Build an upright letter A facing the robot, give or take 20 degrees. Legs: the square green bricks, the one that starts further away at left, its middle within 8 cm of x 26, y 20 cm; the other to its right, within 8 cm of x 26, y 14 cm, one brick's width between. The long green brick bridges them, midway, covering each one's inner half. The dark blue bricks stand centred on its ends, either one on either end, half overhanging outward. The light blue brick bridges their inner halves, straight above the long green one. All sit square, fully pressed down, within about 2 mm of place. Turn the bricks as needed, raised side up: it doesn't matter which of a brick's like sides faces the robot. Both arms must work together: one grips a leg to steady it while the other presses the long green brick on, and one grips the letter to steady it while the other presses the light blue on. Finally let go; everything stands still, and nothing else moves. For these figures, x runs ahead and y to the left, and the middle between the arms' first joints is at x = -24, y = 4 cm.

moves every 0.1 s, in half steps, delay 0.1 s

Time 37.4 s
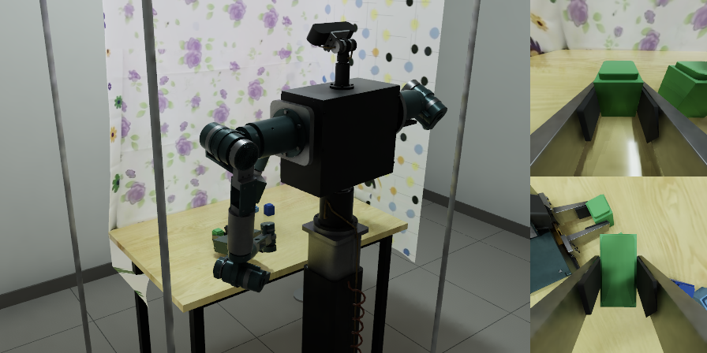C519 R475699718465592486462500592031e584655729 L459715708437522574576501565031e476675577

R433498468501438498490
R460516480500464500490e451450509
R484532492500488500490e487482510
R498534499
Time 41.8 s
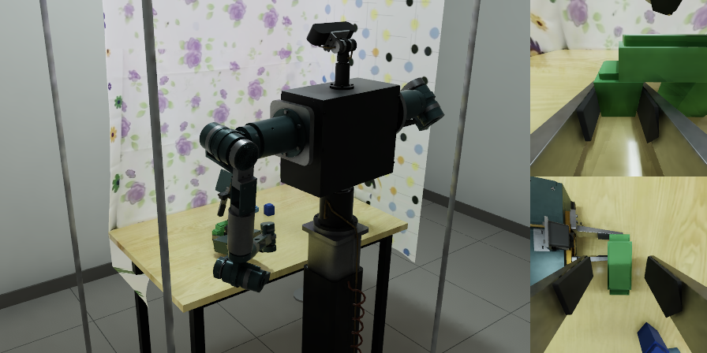C519 R466697713471593476436500577054e572640736 L459715708437522574576501565031e476675577

R497492500e502494510
Re502496510
hold
hold
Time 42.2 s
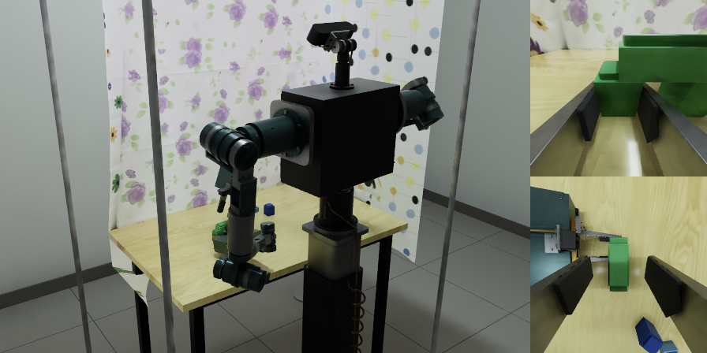C519 R466696713471593476436500577054e572640737 L459715708437522574576501565031e476675577

hold
R505502509499508502500e512512502
R514506540496528502500e533536498
R532514584496550502500e555560494
R554522620497566500500e574574489
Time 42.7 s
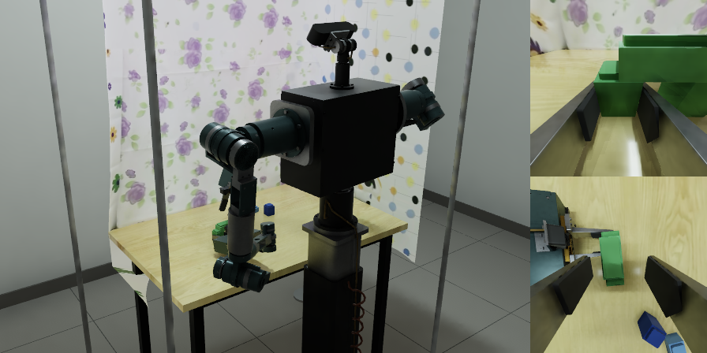C519 R468696722465592481453500588054e578646737 L459715708437522574576501565031e476675577

R573528641498574499500e580572486
R577526629501564498500e572558485
R557518584503540500500e549536488
R524506530502516501500e521516494
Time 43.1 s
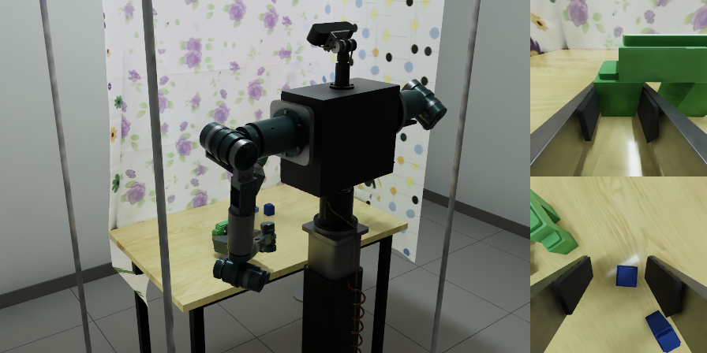C519 R483701749461592500497499600054e590657734 L459715708437522574576501565031e476675577

R506502505
hold
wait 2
R495526491
R491554482500498500500
